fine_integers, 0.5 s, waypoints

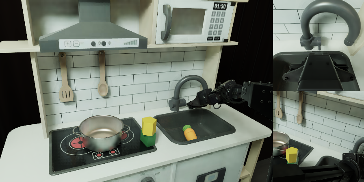R 399 -178 45, 80 -4 -60, -6 -100 -1, 17. Camera -102 290 358, 84 -40 -38, -42 -91 4
39941,-17778,4523,27896,-994,14036,1748

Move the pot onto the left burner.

38786,-17174,8632,28231,-517,13193,1822
